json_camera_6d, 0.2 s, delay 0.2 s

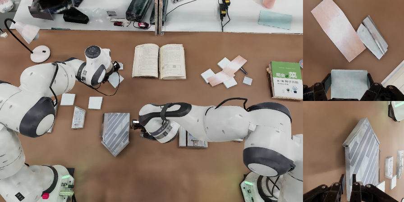R -96 143 1088, -66 28 70, -75 -25 -61, 19. L -238 -150 1212, 5 19 98, 70 -71 10, 73. Camera 1129, -1 -38 -93
{"right": {"position": [-0.096, 0.143, 1.088], "rotation": [-0.003, 0.925, -0.380, -0.752, -0.252, -0.609], "gripper": 0.019}, "left": {"position": [-0.238, -0.150, 1.212], "rotation": [-0.715, -0.680, 0.164, 0.697, -0.710, 0.100], "gripper": 0.073}}

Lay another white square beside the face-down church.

{"right": {"position": [-0.096, 0.143, 1.088], "rotation": [-0.004, 0.925, -0.380, -0.753, -0.253, -0.608], "gripper": 0.019}, "left": {"position": [-0.210, -0.111, 1.197], "rotation": [-0.842, -0.514, 0.162, 0.537, -0.824, 0.181], "gripper": 0.034}}
